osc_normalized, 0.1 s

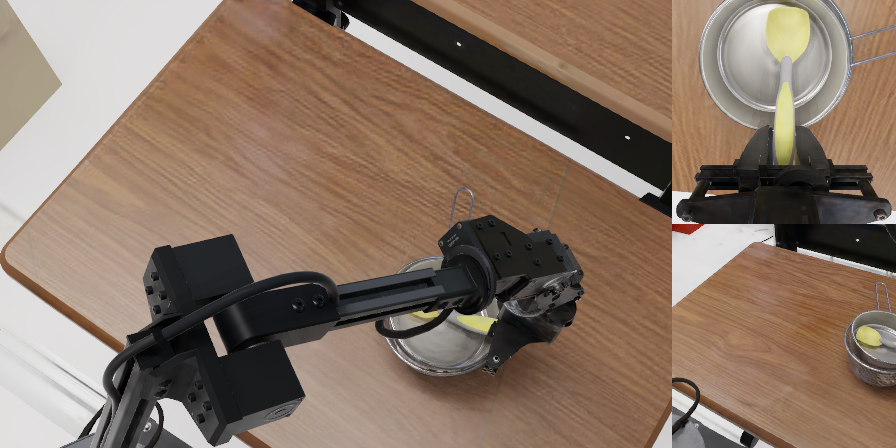R 297 -187 79, 1 -1 -100, 99 10 1, 16. Camera 9 -200 866, 34 22 -91, 54 -84 0

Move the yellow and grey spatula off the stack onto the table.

[-0.007, -0.008, 0.072, 0.012, 0.018, 0.002, 1.00]
